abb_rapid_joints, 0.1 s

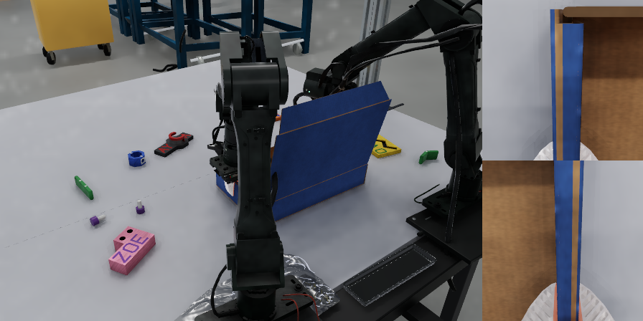R joints 21 104 64 -49 1 21, 295 -187 46, 1 -2 -100, -2 -100 2, 8. L joints -25 109 68 -43 -3 -27, 317 127 35, 12 1 -99, -2 -100 -1, 8. Camera -404 589 625, 71 -48 -51, -56 -83 0
T_ROB_R: MoveAbsJ [21.0,103.8,63.7,-49.1,1.3,21.0], vmax, fine, tool0;
T_ROB_R: g_MoveTo 8.5;
T_ROB_L: MoveAbsJ [-25.1,108.9,68.0,-43.0,-2.7,-27.4], vmax, fine, tool0;
T_ROB_L: g_MoveTo 8.3;

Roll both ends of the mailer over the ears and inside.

T_ROB_R: MoveAbsJ [21.0,103.8,63.7,-49.1,1.3,20.9], vmax, fine, tool0;
T_ROB_R: g_MoveTo 0.0;
T_ROB_L: MoveAbsJ [-26.3,106.0,64.2,-41.9,-2.7,-27.9], vmax, fine, tool0;
T_ROB_L: g_MoveTo 0.0;
